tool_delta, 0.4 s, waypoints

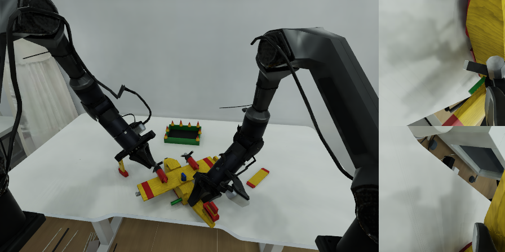R 20 468 355, -62 71 -34, -62 -71 -35, 30. L -120 415 458, 59 79 -17, 80 -59 7, 7. Camera 511, 0 52 85, 100 0 0

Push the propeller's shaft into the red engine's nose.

R500500499500501500470 L498501501500500500493
